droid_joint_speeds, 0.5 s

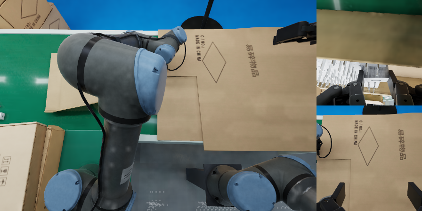R joints -72 -54 -112 -77 82 14, 374 -337 435, 48 0 -88, 2 -100 1, 87. L joints -109 -135 -88 -69 134 51, 594 137 0, -4 74 -67, -98 -14 -10, 36. Camera 80 -3 768, 33 1 -94, 1 -100 0

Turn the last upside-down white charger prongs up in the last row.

[0.00, 0.00, 0.00, 0.00, 0.00, 0.00, 0.00, 0.01, 0.03, -0.02, 0.00, 0.00, 0.01, 0.99]
